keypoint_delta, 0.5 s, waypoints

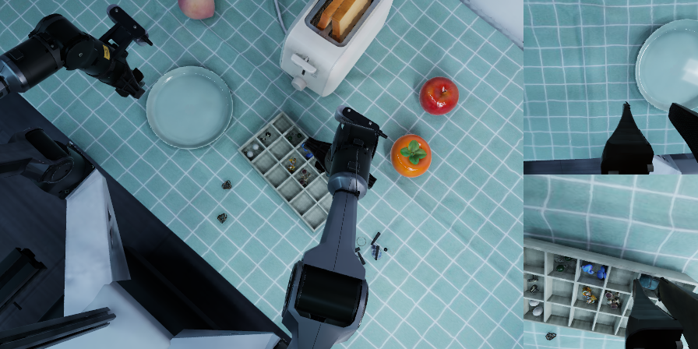R 137 983 194, -1 100 -2, 83 0 -55, 24. L -258 908 364, 16 97 17, 72 0 -69, 49. Camera 1030, -1 98 19, 100 1 0

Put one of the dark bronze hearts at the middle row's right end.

R311488477493501508507500486 L500500500503500497497500503
